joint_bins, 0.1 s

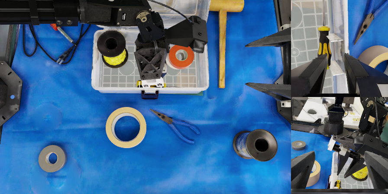R joints 0 -54 70 0 -16 -10, 3 -181 291, 1 100 0, 99 -1 17, 63. L joints 13 23 -4 -21 64 20, 39 -21 119, -28 -22 -93, -96 3 28, 15. Camera -140 11 678, 21 0 -98, 1 -100 0

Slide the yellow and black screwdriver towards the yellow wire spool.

128 128 128 128 128 128 255 130 148 105 123 145 132 61
